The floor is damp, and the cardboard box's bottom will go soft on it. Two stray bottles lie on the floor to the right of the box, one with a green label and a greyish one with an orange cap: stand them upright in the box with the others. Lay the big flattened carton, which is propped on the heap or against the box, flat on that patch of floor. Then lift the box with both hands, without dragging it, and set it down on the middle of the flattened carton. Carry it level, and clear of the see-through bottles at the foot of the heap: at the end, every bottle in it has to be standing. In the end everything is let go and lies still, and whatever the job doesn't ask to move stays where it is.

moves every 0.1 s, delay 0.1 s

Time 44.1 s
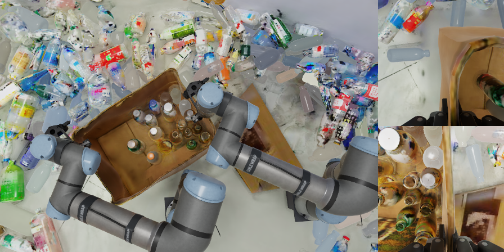C581 R514777304501600500580499560010 L391781265502600499580499560011

R544423531500499501490 L545425528
R549427535 L551429531501499501490
R555433540500498501490 L557435534
R559439543 L562441536501498501490
R564446547500497501490 L567449538500497501490
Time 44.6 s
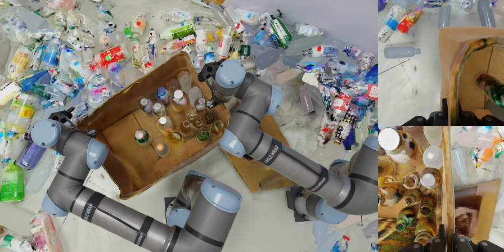C581 R527755313501600500580499560010 L405759273501600500580499561011

R567453549500497501490 L571455539500497500490
R571461551500496501490 L576463538500496500490
R573467552501496501490 L579469537500496500490
R576475553501495501490 L583477534500495500490
R578480552501495501490 L587482532500495501490
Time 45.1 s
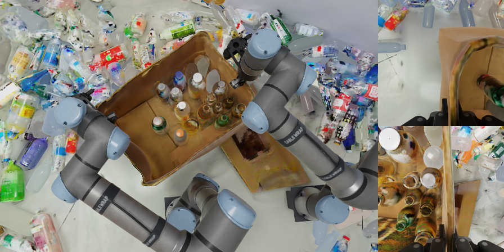C581 R547743328501600500578499563010 L426747284501600499577499563011

R580485550501494501490 L590487527501494501490
R582489548501494501490 L593491522501494501490
R582492543500493501490 L596494514501493500490
R583494539500492500490 L598497507500493500490
R583495531500491500490 L600498497500492500490
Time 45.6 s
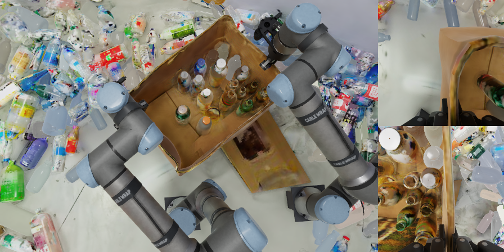C581 R571739343501600500574499567010 L453743292501600500573500568011

R583496525500491500490 L601499489500491500490
R581497515500490500490 L602500478500491500490
R580499507500490501490 L602501469500490500490
R577500497501490501490 L600502458500490500490
R574502489501490501490 L599504450501490500490
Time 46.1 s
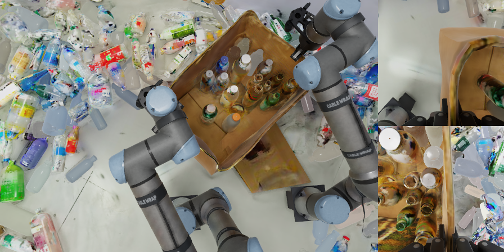C581 R596739350501600500567499574010 L483743288501600499567500574011

R570504480501490501490 L595506442501490500490
R566506473501490501490 L592509436501490500490
R561511467500490500490 L587513431500490500490
R557515462500490500490 L583517428500491500490
R551522460500491500490 L576524429500491500490
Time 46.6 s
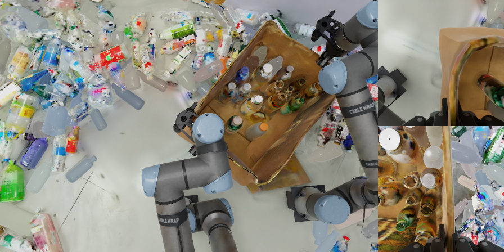C581 R617741345500600500559499581010 L511745271500600500558500581011

R546528459500491501490 L570529430500492500490
R540537461500493501490 L560538436501493500490
R534544463500493501490 L553545442501494500490
R527554468500495501490 L542555452501495499490
R522561473501496500490 L534563460501496499490
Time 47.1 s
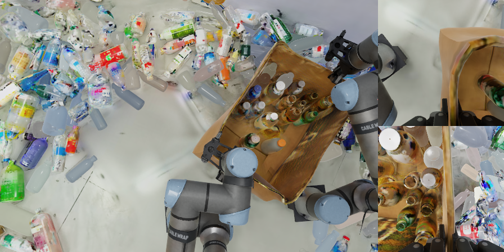C581 R631751333500600500552500585010 L531755251500600500552500586011

R516568479501497500490 L526570470500497499490
R511573484 L519574478
R508574489 L513576485
R505574493 L509576490
R502569495 L506571494
